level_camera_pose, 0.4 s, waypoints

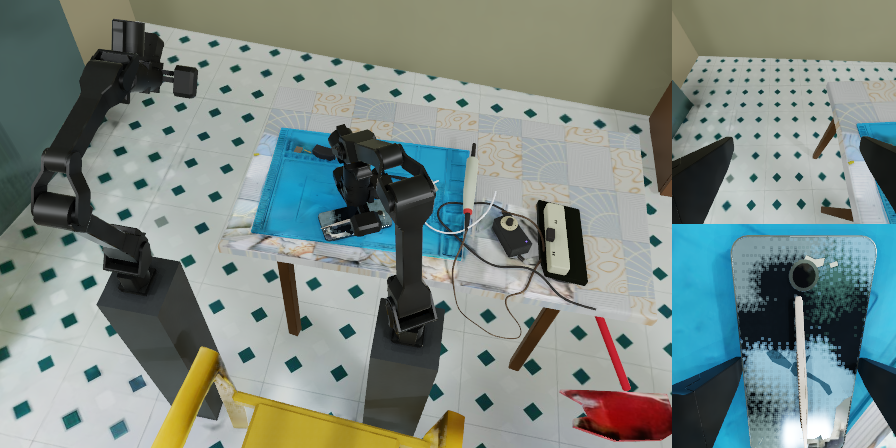R 41 1132 798, 1 100 -3, 27 -3 -96, 85. L -367 866 984, 16 64 75, 98 1 -21, 86. Camera 1148, 0 82 57, 100 0 0
R510783449501600497527497404085 L408717496516564575598501479086

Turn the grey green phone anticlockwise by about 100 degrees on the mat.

R510783450501600497527497404045
